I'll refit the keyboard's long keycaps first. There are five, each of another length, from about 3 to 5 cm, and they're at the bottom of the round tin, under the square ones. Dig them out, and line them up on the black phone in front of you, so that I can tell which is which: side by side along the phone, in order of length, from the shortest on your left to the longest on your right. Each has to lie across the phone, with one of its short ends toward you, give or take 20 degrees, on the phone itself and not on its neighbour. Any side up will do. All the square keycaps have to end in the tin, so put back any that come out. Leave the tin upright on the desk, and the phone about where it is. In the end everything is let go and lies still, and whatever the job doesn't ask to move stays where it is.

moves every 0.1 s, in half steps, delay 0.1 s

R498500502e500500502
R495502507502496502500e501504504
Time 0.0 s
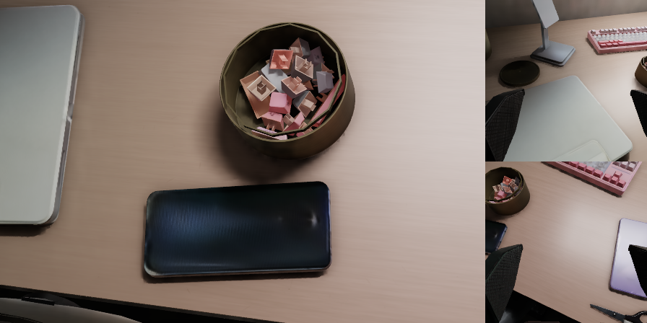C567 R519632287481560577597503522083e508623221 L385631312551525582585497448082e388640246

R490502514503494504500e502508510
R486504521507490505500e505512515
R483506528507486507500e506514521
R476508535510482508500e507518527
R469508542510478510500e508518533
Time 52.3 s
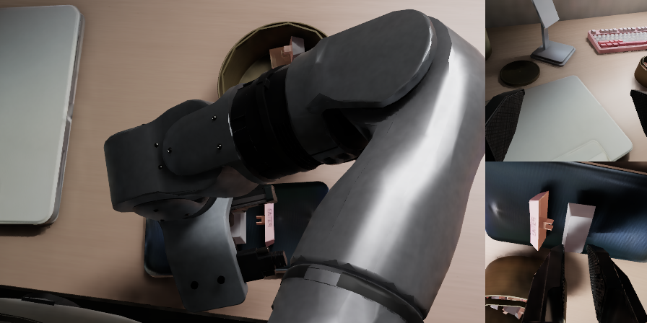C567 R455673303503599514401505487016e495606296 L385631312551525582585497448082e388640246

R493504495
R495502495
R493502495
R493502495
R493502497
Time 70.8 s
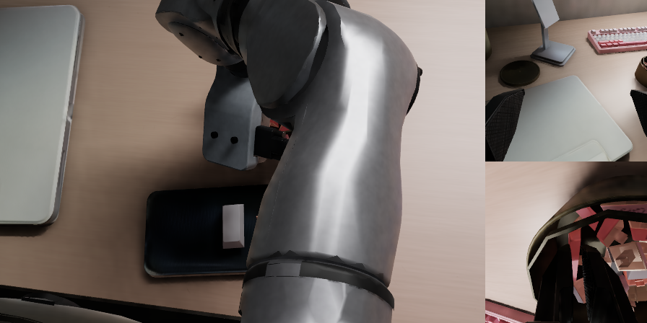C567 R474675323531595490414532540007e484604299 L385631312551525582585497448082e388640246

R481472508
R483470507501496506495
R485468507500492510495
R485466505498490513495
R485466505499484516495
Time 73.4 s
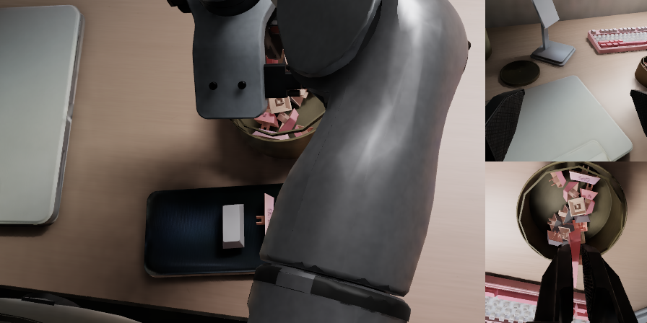C567 R467657328502600499400502508007e491593298 L385631312551525582585497448082e388640246

hold
hold
hold
hold
R502502487
R504502475
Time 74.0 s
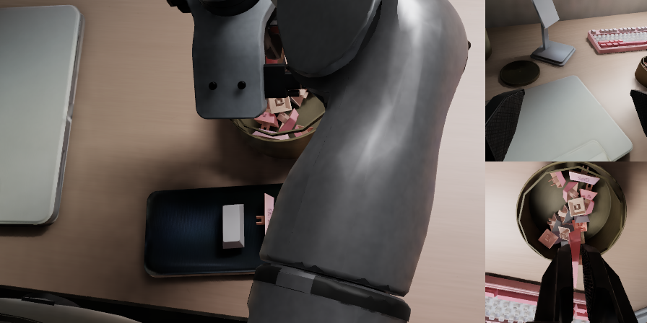C567 R467657327501600499400501508007e492592297 L385631312551525582585497448082e388640246

R504504469502498502495
R504504477
R504506477
R502504475
R504504469
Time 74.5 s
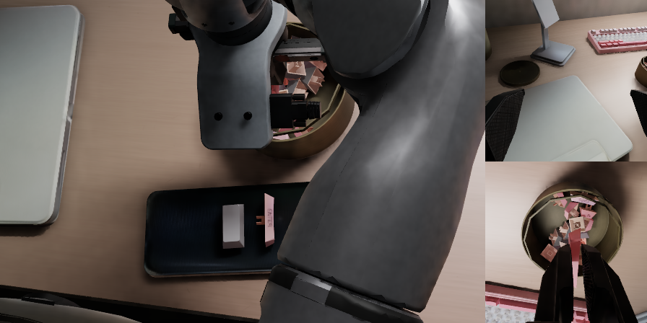C567 R467657322500600499400500507006e496590296 L385631312551525582585497448082e388640246

R504506467502500500495
R505506473
R506506475
R505506471502498500495
R506506468
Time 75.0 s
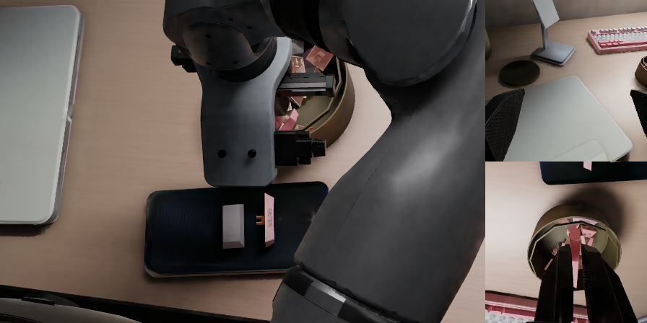C567 R467658316499600500400499507006e500589293 L385631312551525582585497448082e388640246

R504506467502498502495
R504506465
R504506475
R504510475
R505512473502498500495
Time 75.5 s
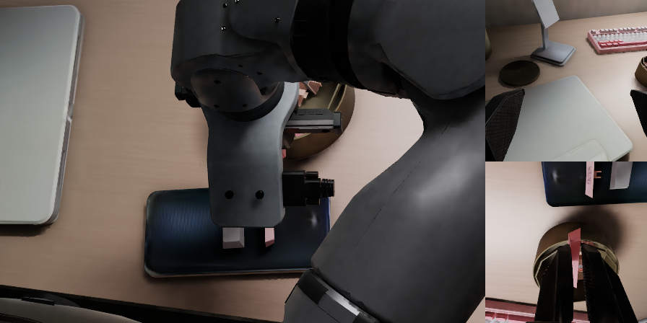C567 R468658310498600502400498507006e504588291 L385631312551525582585497448082e388640246

R506514464
R505514462
R503514463500498502495
R503512473
R504516475
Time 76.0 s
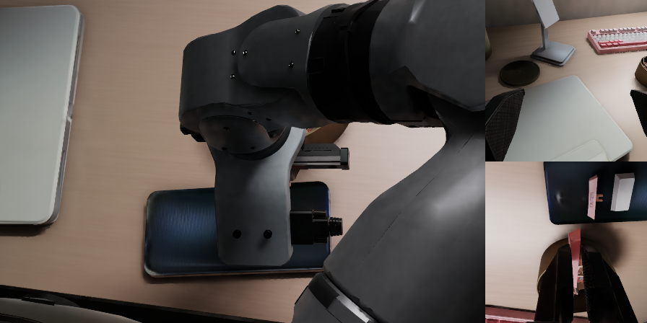C567 R468659304497600503400497506006e507588289 L385631312551525582585497448082e388640246

R504522475
R505526471
R503526473500500502495
R504524475
R505518481
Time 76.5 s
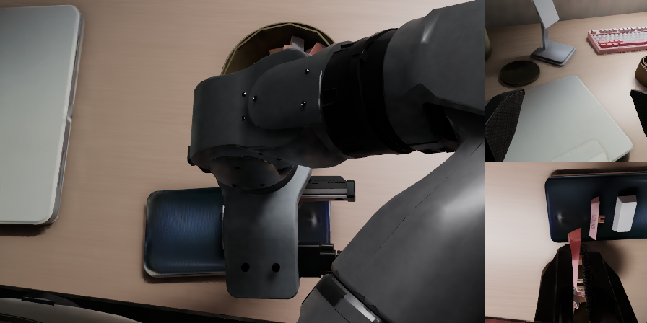C567 R469663299496600503400496506006e508591289 L385631312551525582585497448082e388640246

R503518485
R503520485
R503524485
R501522486500498500495
R501520486
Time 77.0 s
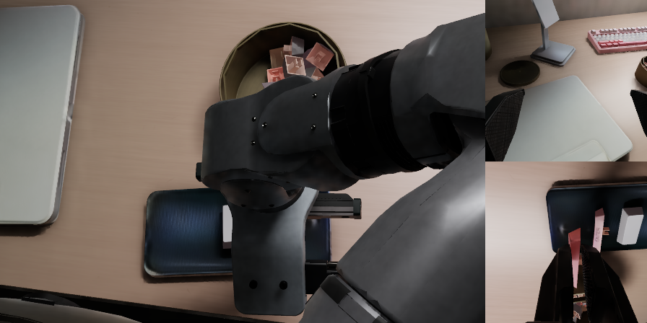C567 R469666297495600504400495506006e509593288 L385631312551525582585497448082e388640246

R501518486
R501518486
R500516488
R500516490
R500516490
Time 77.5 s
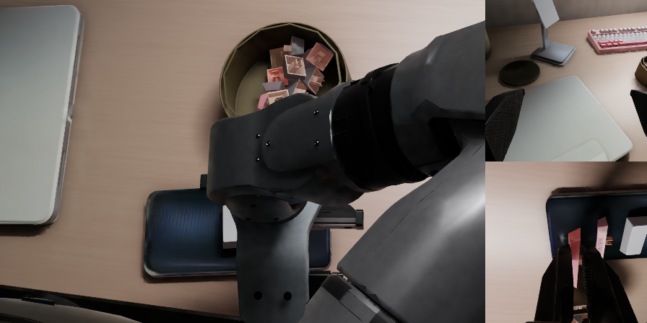C567 R469669296495600505400495505006e508596289 L385631312551525582585497448082e388640246

R503516491
R503516491
R503516491
R502516489
R500514490
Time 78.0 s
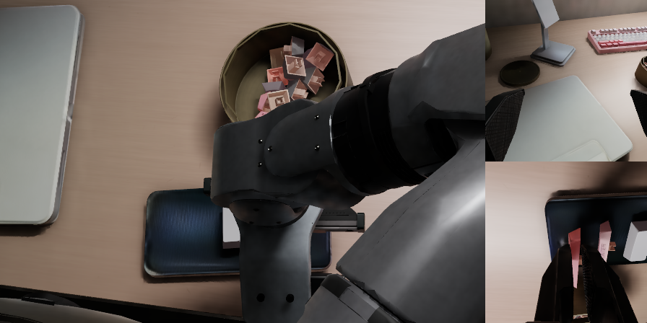C567 R469672296495600505400495506006e508597289 L385631312551525582585497448082e388640246

R500514490
R500514490
R503516491
R503514491
R502510489
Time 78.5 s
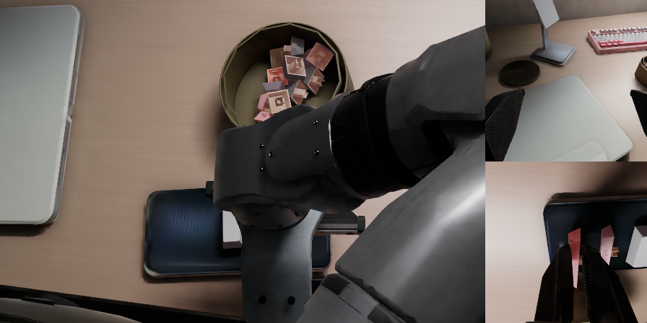C567 R469673297495600505400495506006e508598289 L385631312551525582585497448082e388640246

R502506489
R500506490
R500506488
R502506489
R501504492
R501504492
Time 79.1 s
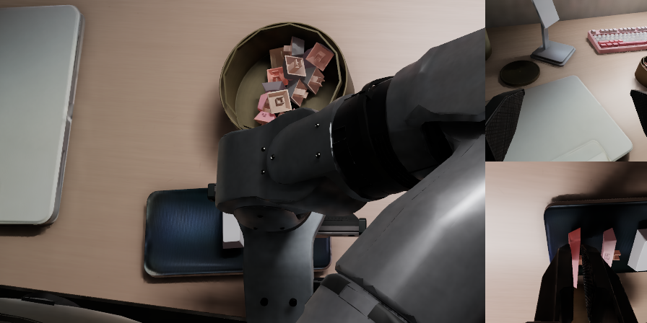C567 R469674296495600505400495505006e508599289 L385631312551525582585497448082e388640246

R501502494
R501502494
R501502494
R501502496
R501502496
R501502496
R501502496
R501502496
R501502496
R501502496
R501502496
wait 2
R501502496498498500514
R501502496498498500507
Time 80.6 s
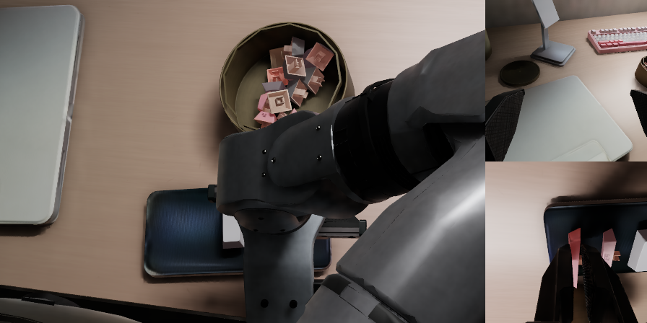C567 R469674296495600505400495505008e508599289 L385631312551525582585497448082e388640246

hold
R498496511
R498496511
R498496511
R497496509
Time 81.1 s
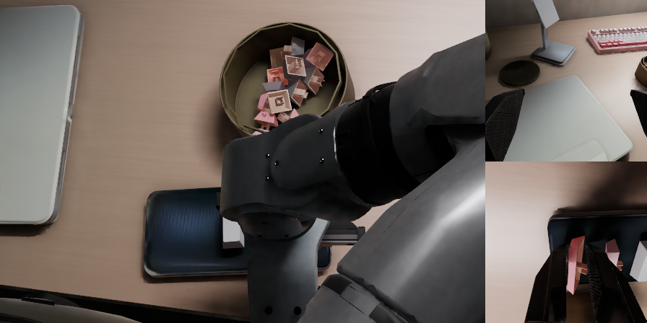C567 R469675294495600503400495505013e508599289 L385631312551525582585497448082e388640246

R499484504
R500474502
R499476496
R498478498494502501500
R497476507492504503500
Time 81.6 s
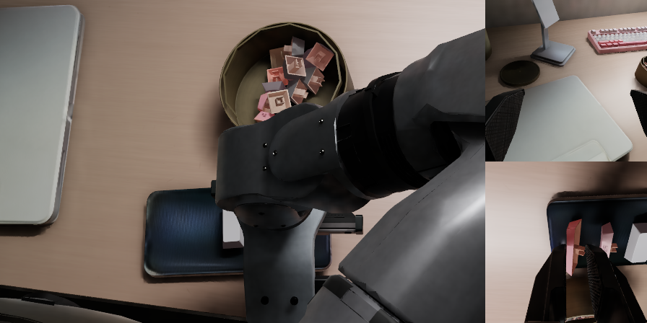C567 R469671296495600505400494505013e509596289 L385631312551525582585497448082e388640246

R499474514491506504500
R499474514491506504500
R497478519491506504532
R496482523489508506532
R495486527489508506519
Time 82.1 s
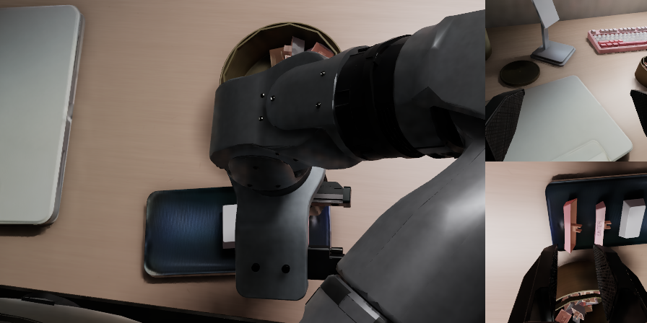C567 R470666300493600499401493510042e508592289 L385631312551525582585497448082e388640246

R493486528487508506500
R492486526489506506500
R493486528489508506500
R493488530491508506500
R494488534489508506500
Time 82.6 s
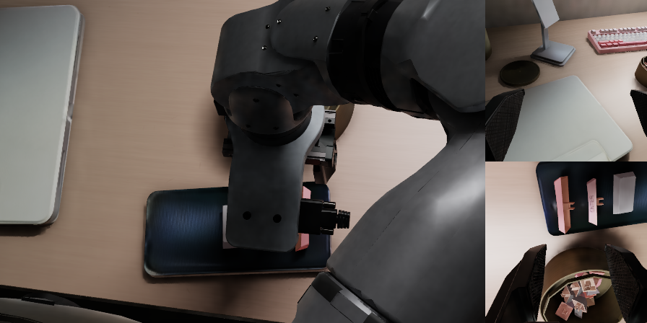C567 R469664305489599492402491515044e506592290 L385631312551525582585497448082e388640246

R494488536489508506500
R494490534491508506500
R495490529493508505500
R497492527491508506500
R496494525491508504500
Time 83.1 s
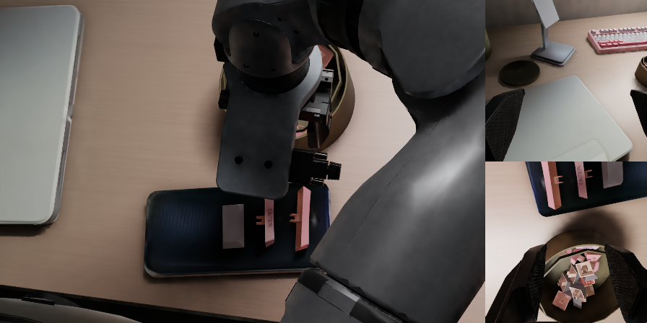C567 R468662312486598485403489521044e502593293 L385631312551525582585497448082e388640246

R494494523492508503500
R496494521495508505500
R496494521495506505500
R497494519495506505500
R495494517495504505500
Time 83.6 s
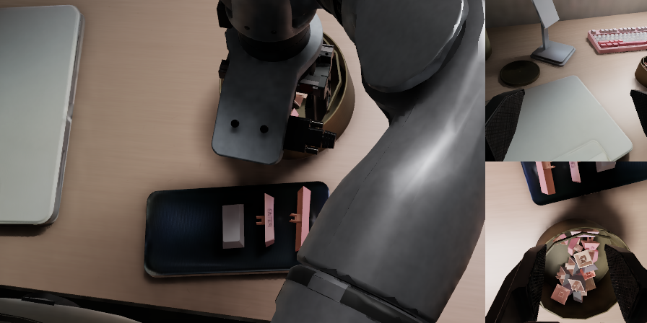C567 R467662316484597481404489525044e498596295 L385631312551525582585497448082e388640246

R498494513496504503500
R495488517494506503500
R496482525492508503500
R494478532491510506500
R499480527493508507500
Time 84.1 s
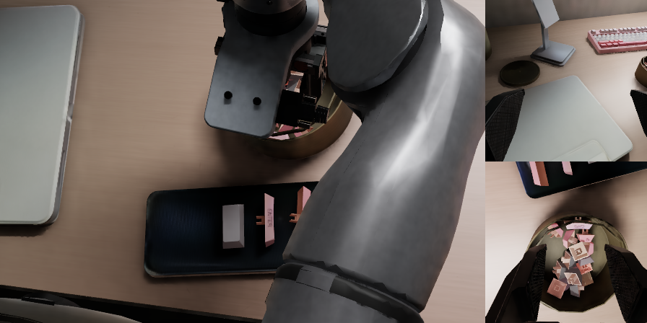C567 R467661319483596477404490528044e495599297 L385631312551525582585497448082e388640246

R499484518497506507500
R502490512
R499494506
R499496504
R498496502
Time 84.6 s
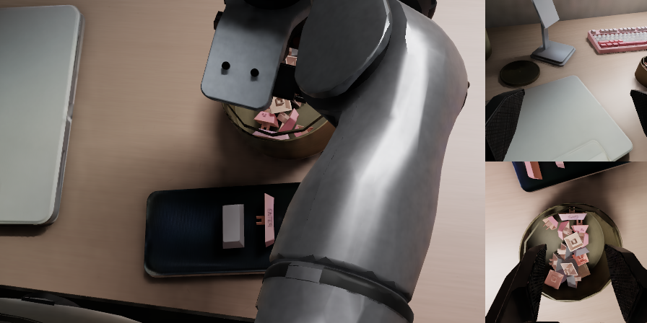C567 R467659322480595475405488530044e491602298 L385631312551525582585497448082e388640246

R498496502
hold
R501498504
R503498504
hold
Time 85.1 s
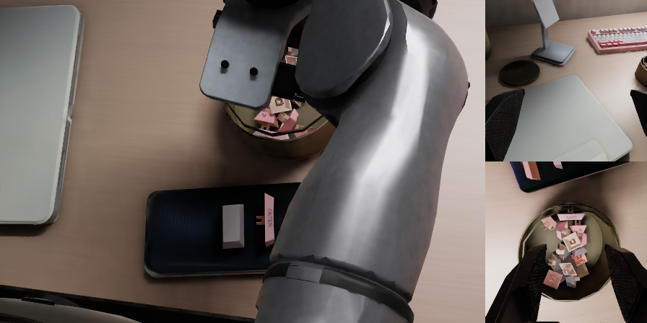C567 R467659322479595475406488531044e491602298 L385631312551525582585497448082e388640246

hold
hold
R498506498504500491460
R495512497507498482460
R495522493511498470470
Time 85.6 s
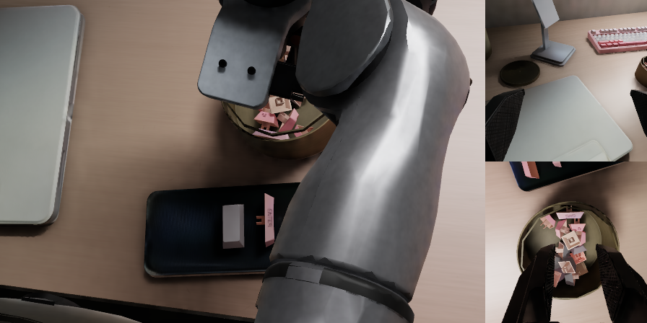C567 R466659322483596477405490530010e491601298 L385631312551525582585497448082e388640246

R494530491514500465491
R497532492514500465500
R499536494515500469500
R502526498509500480500
R504524499506500491500
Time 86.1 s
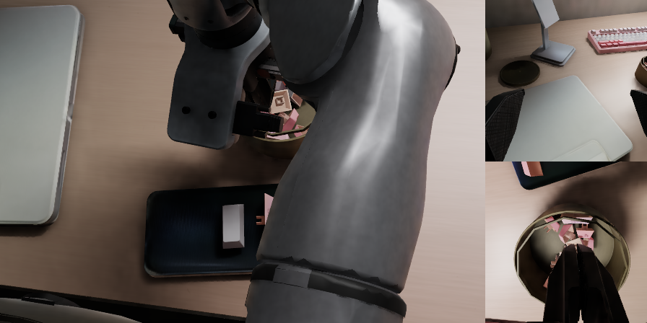C567 R464665320504599485405509529000e489596298 L385631312551525582585497448082e388640246

R504526501
R502528500
R502528498
R504528499
R504526499
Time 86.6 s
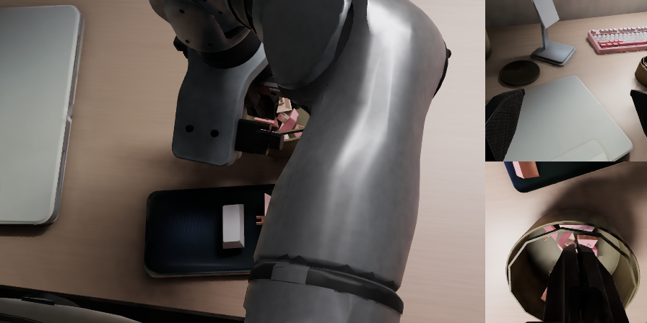C567 R465670319505599486405509530000e488599299 L385631312551525582585497448082e388640246

R504522501
R502514502
R502508502
R508506501501500494500
R514508499501500492500
